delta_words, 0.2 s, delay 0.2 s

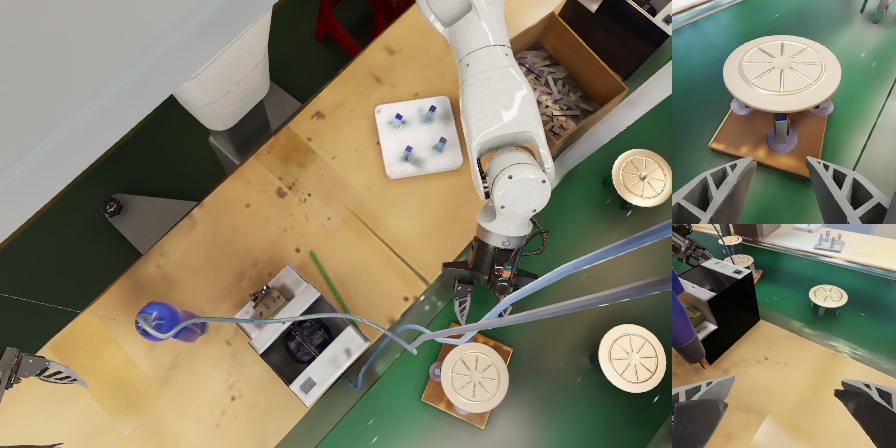R -353 751 -73, 78 60 -17, -23 2 -97, 79. L 235 919 62, -10 66 -74, -99 0 14, 37. Camera 968, 0 97 24, 100 0 0

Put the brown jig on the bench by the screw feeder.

L left 3 down 10 near 37 tipaway 0 close 1
